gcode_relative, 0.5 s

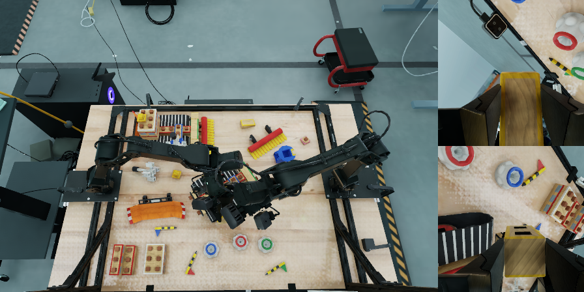R -150 -29 197, -24 52 -82, -50 66 56, 31. L -147 0 166, -83 -23 -50, 51 -66 -55, 31. Camera -304 19 1016, 43 -1 -90, -1 -100 0

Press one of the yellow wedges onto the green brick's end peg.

T1 G91 G1 X-0.4 Y0.0 Z-0.2 A-0.1 B-0.3 C0.0 S0.0
T2 G91 G1 X0.6 Y0.1 Z-0.7 A0.0 B0.0 C0.0 S49.3
